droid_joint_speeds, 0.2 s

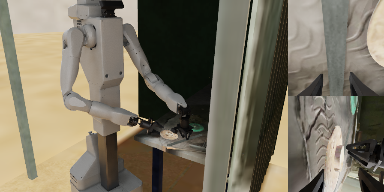R joints -15 -20 69 78 61 -13 -4, 464 161 46, 66 67 -34, 24 24 94, 48. L joints 23 16 -24 -61 -73 3 79, 618 243 25, 2 11 -99, -98 19 0, 38. Torso joints -39. Base. Head 0 56. Camera 1597 -983 891, -71 62 -34, 65 76 0

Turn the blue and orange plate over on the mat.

[0.01, -0.01, 0.00, 0.06, 0.00, 0.02, 0.05, 0.45, -0.17, 0.13, 0.09, -0.61, 0.02, 0.13, 0.20, 0.56, 0.000, 0.000, 0.000, 0.00, 0.00, 0.00]
